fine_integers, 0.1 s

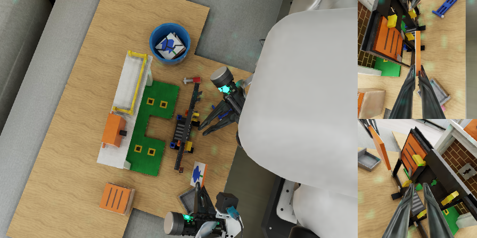R 193 -17 126, 55 81 -23, 78 -40 48, 12. L 163 103 122, 38 -74 -55, -90 -17 -39, 6. Camera 202 130 955, 6 -17 -98, -94 -34 0
19345,-1654,12601,-16641,-15268,-17460,1240,16297,10279,12213,17873,-18095,13021,571

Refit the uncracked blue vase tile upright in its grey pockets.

19412,-1437,11730,-17045,-15167,-17591,1206,16562,9928,11473,18591,-18287,12594,0
